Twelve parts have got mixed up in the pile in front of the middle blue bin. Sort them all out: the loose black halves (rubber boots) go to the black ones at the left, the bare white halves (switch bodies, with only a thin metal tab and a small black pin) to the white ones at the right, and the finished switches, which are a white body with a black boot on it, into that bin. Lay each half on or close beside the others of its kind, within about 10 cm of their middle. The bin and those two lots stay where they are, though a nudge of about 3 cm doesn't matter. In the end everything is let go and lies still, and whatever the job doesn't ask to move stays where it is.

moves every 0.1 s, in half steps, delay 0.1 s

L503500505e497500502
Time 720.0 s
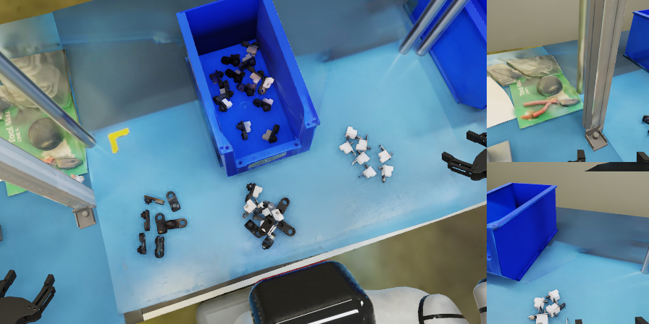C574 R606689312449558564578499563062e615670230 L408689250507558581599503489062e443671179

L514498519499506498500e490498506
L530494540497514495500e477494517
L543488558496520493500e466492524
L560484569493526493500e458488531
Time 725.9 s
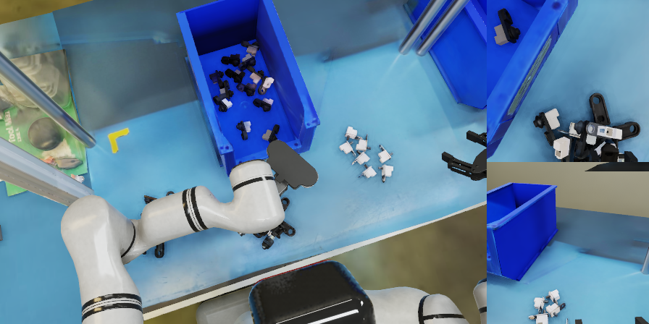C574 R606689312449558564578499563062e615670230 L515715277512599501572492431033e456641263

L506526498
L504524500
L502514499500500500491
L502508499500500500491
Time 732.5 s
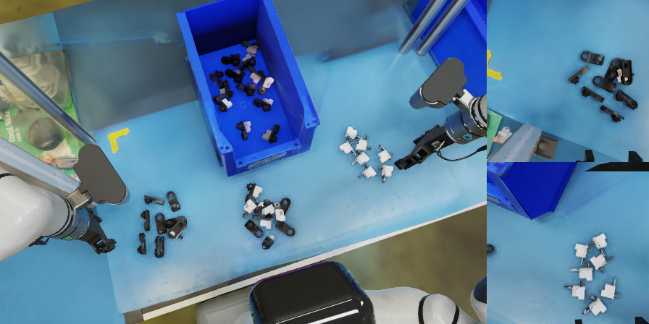C574 R587697310484599500570511571062e628640273 L437692269500600500560500420044e410614225

R537486510500510474500e496458524
R523490507502506485500e499474513
R512494504501500494500e499490506
R504498502
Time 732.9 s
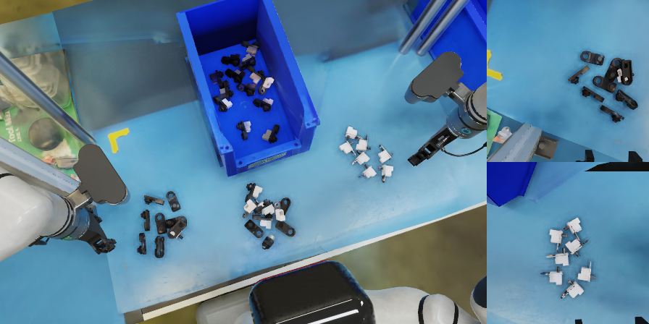C574 R593696311499600500575500567062e628632278 L437692269500600500560500420044e410614225

hold
hold
hold
R496502500e498500504
R479506501500504500500e492504510
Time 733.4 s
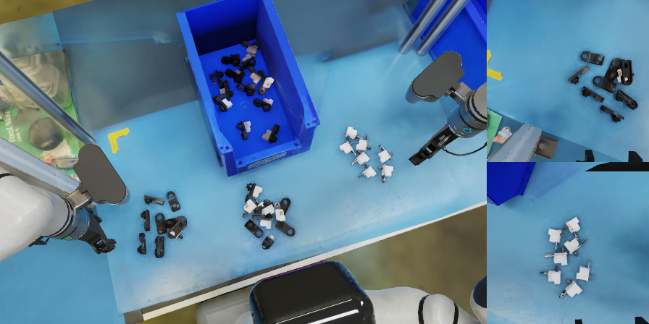C574 R593695311500600500574500567062e627632278 L437692269500600500560500420044e410614225

R458510501500506504500e486506516
R434514501502504506500e479510520
R419518495501506509500e472512527
R402520491499506510500e465514531
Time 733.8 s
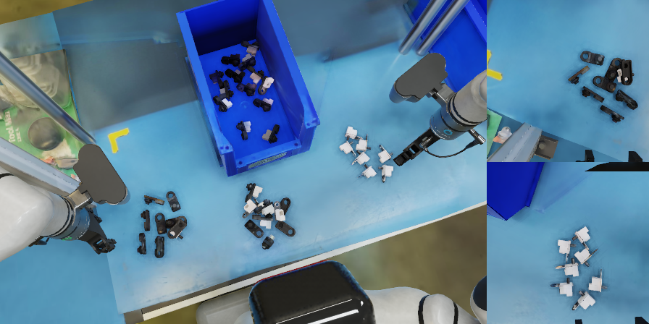C574 R584698311497600500578502563062e624633281 L437692269500600500560500420044e410614225

R391522481497506511500e457512534
R383520472497504511500e452512537
R380520460496506512500e449510535
R381518450493506511500e444508535
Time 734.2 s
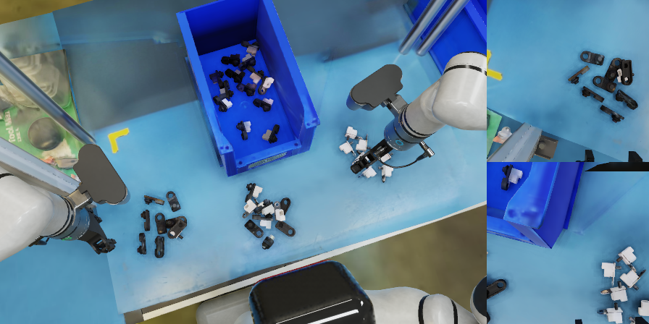C574 R563702306491600499582508557062e616636288 L437692269500600500560500420044e410614225

R388516438492504510500e441506535
R399514429491504508500e441506530
R409512423490504506500e442504527
R422510421490502504500e442500525
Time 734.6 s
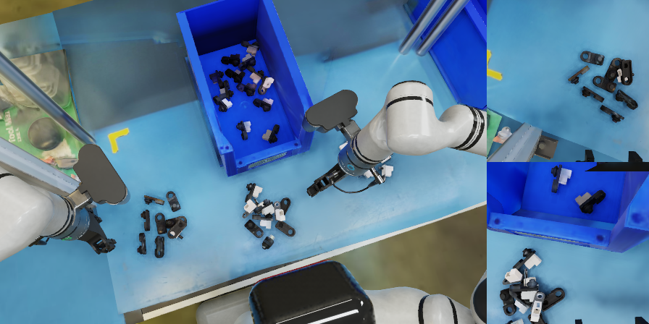C574 R542706294485599494585516551062e604637294 L437692269500600500560500420044e410614225

R438510423490500504500e448500519
R452508431491500501500e455500514
R465508441493502500500e461498510
R476504454496500500500e472498508
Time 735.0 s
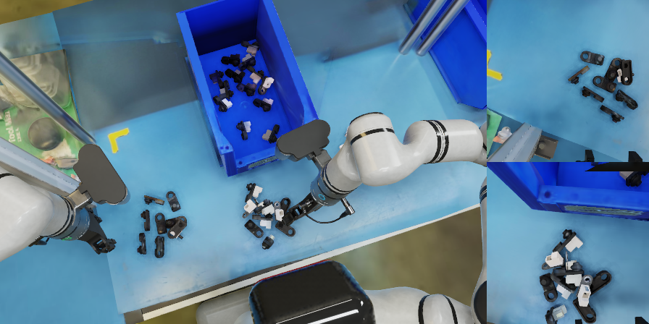C574 R530708279484598488586520547062e595637298 L437692269500600500560500420044e410614225

R487502472e483500503
R494500490e494500502
hold
hold
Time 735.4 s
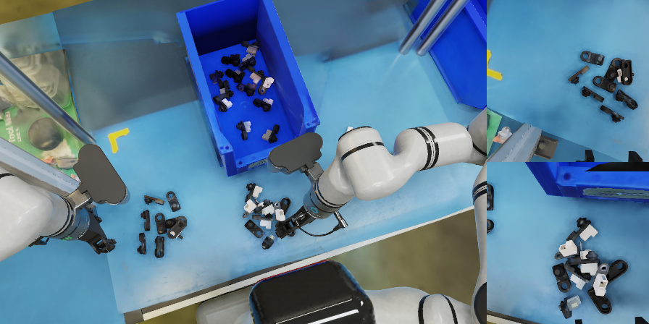C574 R528709274484598486586521547062e591637299 L437692269500600500560500420044e410614225

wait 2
R493506507506504501465
R485514517514506503465
R486510511511502503477
R486510509511502503494
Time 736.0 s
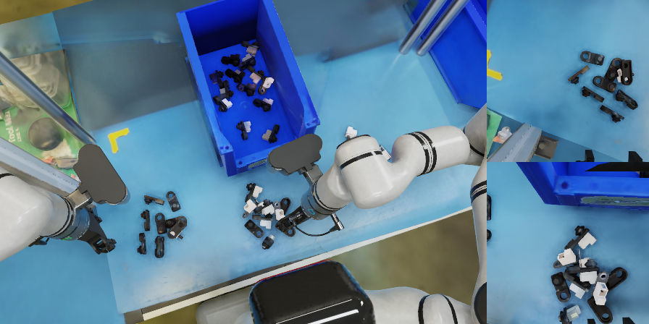C574 R526710276483598492587519546031e590638299 L437692269500600500560500420044e410614225

R485516514514504503500
R488512507511502503500
R490514506512504504500
R490522506517504504500
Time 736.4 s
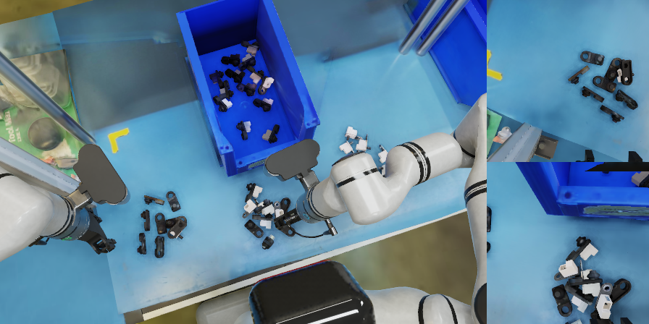C574 R524713279480598501588517545029e588639298 L437692269500600500560500420044e410614225

R493518504510502501500
R494518502
R495524503
R496522498
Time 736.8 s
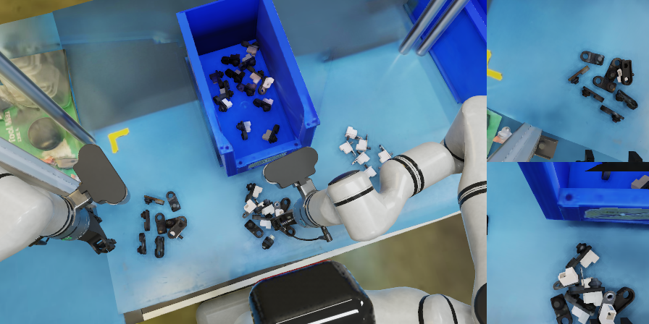C574 R523717280480598507588515545029e586642298 L437692269500600500560500420044e410614225

R497512499498500501491
R498508501500500500491
R500506500500502500475
R500504500500500500480
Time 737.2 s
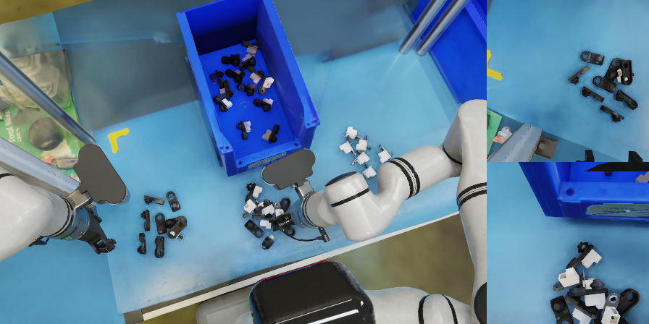C574 R522719280479598507588515545017e586644297 L437692269500600500560500420044e410614225

R500502500500500500488
R502500499500500500488
R508466497500500500488
R516434495
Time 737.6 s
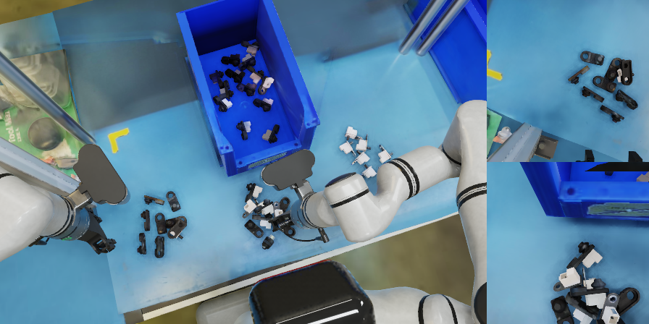C574 R522718279479598507588516545014e586643297 L437692269500600500560500420044e410614225

R532428513502484499490
R548438527502468499490
R555446539500466500490
R561450540499466498490
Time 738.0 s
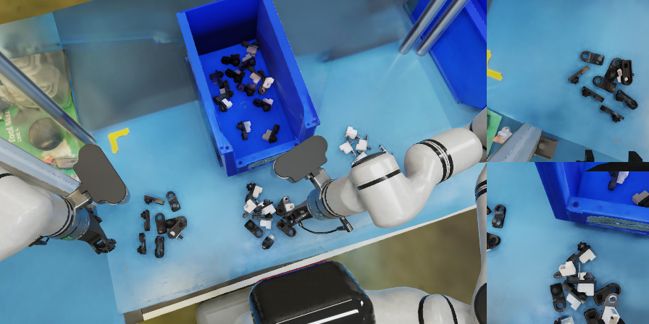C574 R528705281478597503579516559014e593634299 L437692269500600500560500420044e410614225

R539472528499482498490
R515494509
hold
hold
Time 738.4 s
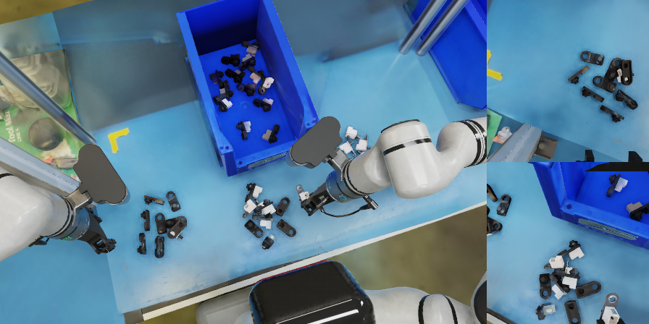C574 R534700286478598500571516568014e603628297 L437692269500600500560500420044e410614225

hold
R505508511498510501490e511502495
R521528541498536504490e539508480
R551554577497564502490e570514461
R590576597497578499490e586514446
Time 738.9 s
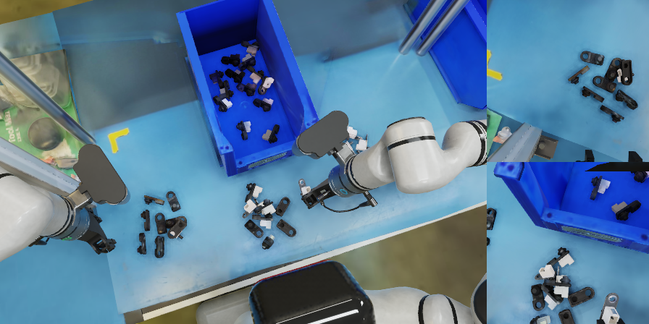C574 R537704291477597503582518555014e608629294 L437692269500600500560500420044e410614225

R618584594501576497490e589510435
R628576573503564493490e575504436
R595550542501542494490e548500456
R543520516501516497490e521498480
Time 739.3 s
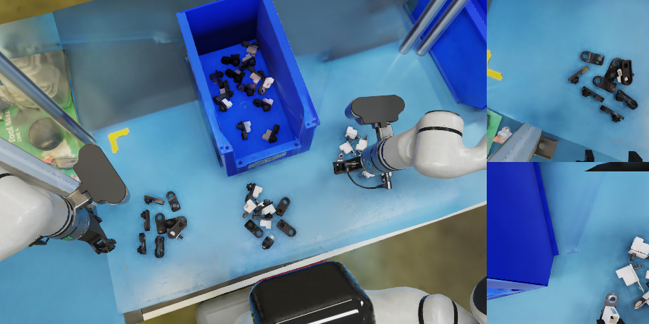C574 R558719307483598513598516511014e622631284 L437692269500600500560500420044e410614225

R508504502
hold
hold
hold
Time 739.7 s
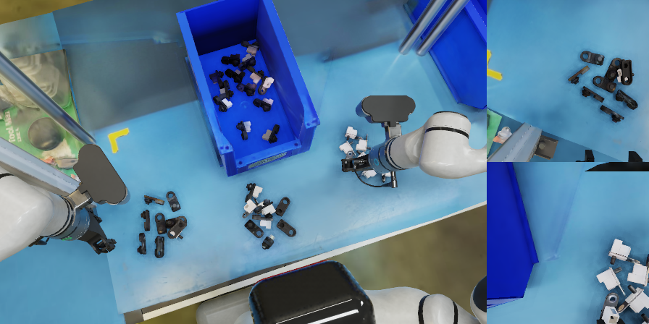C574 R561720308484598514599515507014e624631282 L437692269500600500560500420044e410614225

R501508502
R501518502
R500516500500502500514
R499508498500500500511
R499502498500500500509
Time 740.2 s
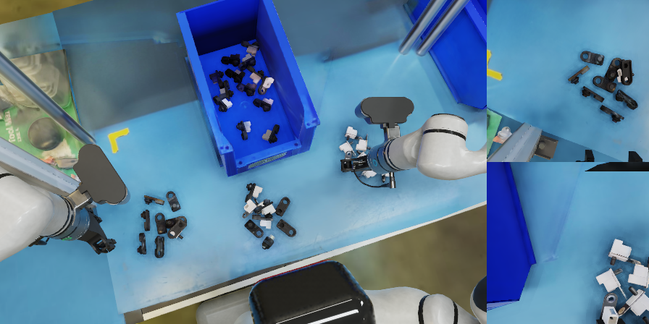C574 R561723309484598515599515507018e624632282 L437692269500600500560500420044e410614225

hold
R500474500
R500448500
R477434493501484497525
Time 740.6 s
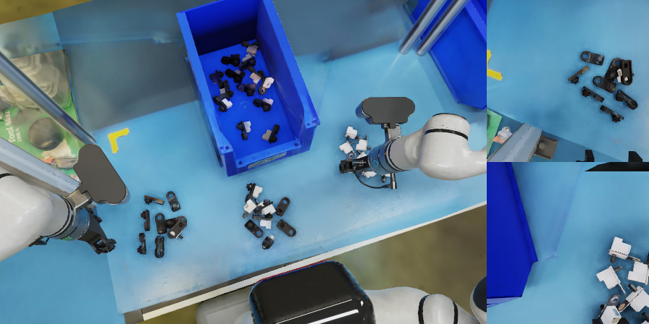C574 R561720308483598514599516507023e624630282 L437692269500600500560500420044e410614225

R452432480500468493525
R429432474500460493516
R426438473502458492500
R452464483501474497500
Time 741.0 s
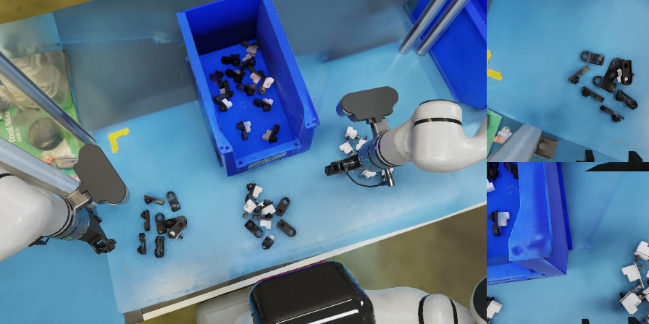C574 R551707304486598511596511527047e617623290 L437692269500600500560500420044e410614225

R483488496500492500500
hold
hold
hold
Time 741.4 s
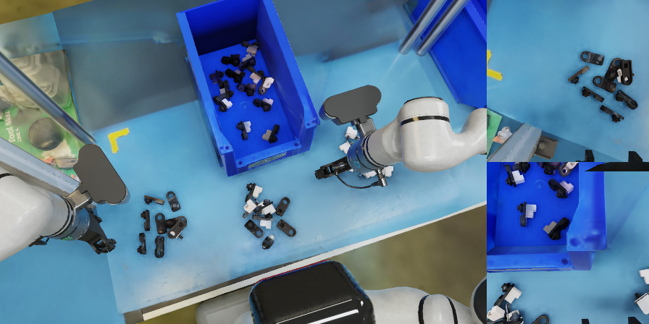C574 R547704303485598510593511534047e612622293 L437692269500600500560500420044e410614225

R500500500502498499500e497500502
R493500500502492499500e490502506
R486502500501482497500e482506509
R478502499502472496500e474508514
R472504496501464494500e464510518
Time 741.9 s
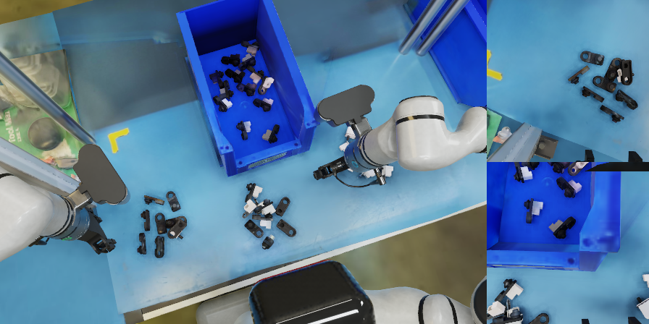C574 R546704303486599510590509543047e609622295 L437692269500600500560500420044e410614225

R466506495503456493500e456512520
R461506494503450493500e449512520
R459506491502446492500e445512521
R458506489503442489500e437512521
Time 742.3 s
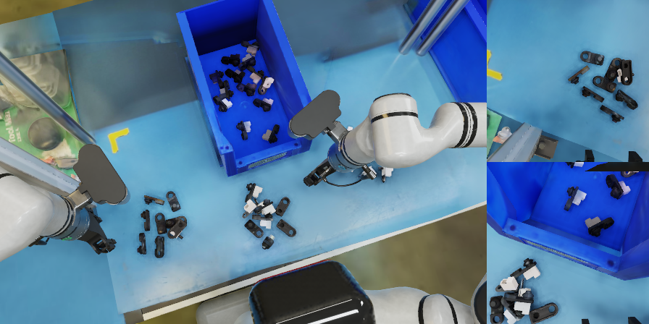C574 R539705302488599507571503570047e601624298 L437692269500600500560500420044e410614225

R457508484503438489500e432512517
R458508482503436489500e433510514
R461508480501436487500e431508510
R463508478500434486500e427508508
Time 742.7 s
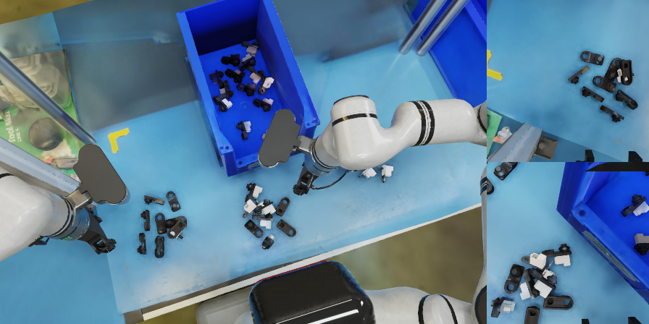C574 R532707299494600505533497594047e588626301 L437692269500600500560500420044e410614225

R467508478500436486500e428506503
R471508476500438486500e431506499
R474508478500440486500e436504496
R477506479500446486500e439504493
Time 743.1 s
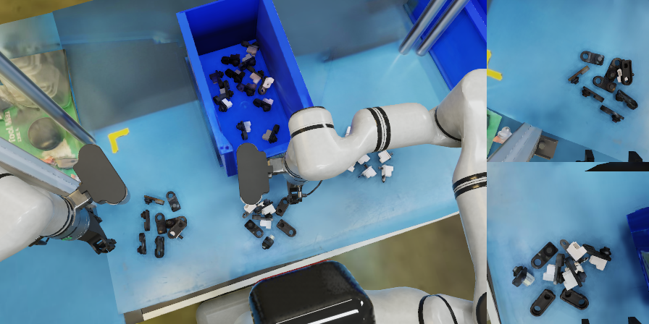C574 R526708295503600504487496599047e575628302 L437692269500600500560500420044e410614225

R481504481501452487500e445502492
R487504482500458488500e454502491
R491504486501466490500e464502492
R495504492500476493500e472500494
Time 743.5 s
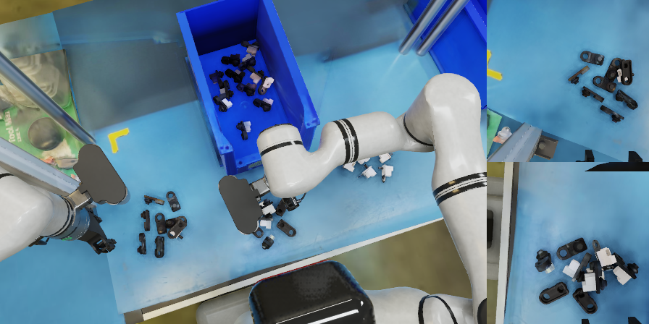C574 R523709292510599506455499589047e565628300 L437692269500600500560500420044e410614225

R494502494500486496500e483500496
Re492500498
hold
hold
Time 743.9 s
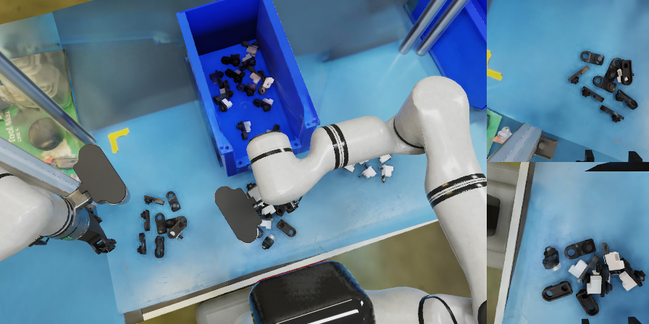C574 R522710291512599507447500585047e562628299 L437692269500600500560500420044e410614225

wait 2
R492506495496500498500
R482512490492502495500
R485508491495502496500
R484508489493500497500
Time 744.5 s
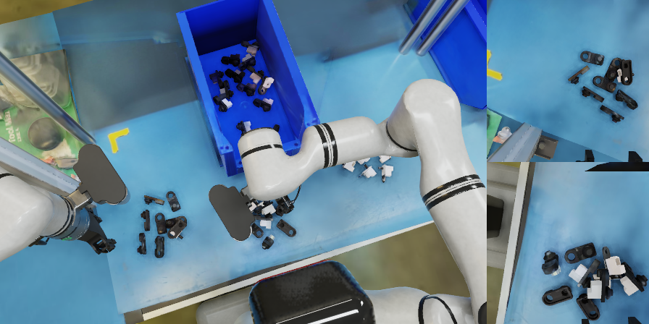C574 R520711290514599504448503585047e559629299 L437692269500600500560500420044e410614225

R481512488492502495500
R485510491495502496500
R485512488493500497500
R483514487491502496500
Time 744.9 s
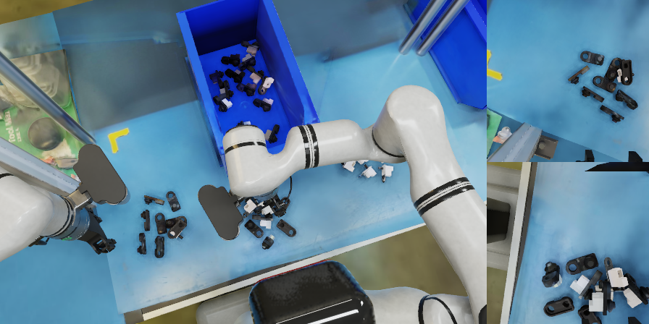C574 R517713289517599500449509586047e554630297 L437692269500600500560500420044e410614225

R485510491493502497500
R487514491493500497500
R489520490492502495500
R494526490495502496500
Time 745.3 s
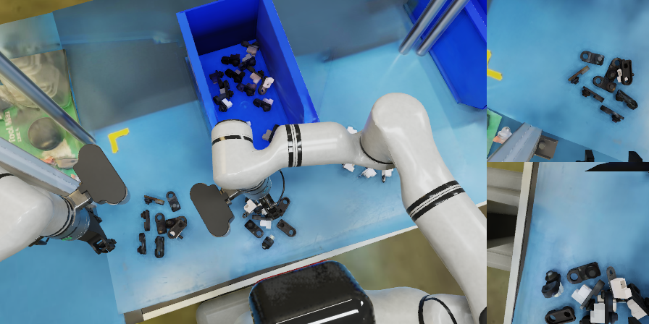C574 R515715287520598495451515586047e550631295 L437692269500600500560500420044e410614225

R499530491
R502524496
R504514500500500500492
R502508499501500502492
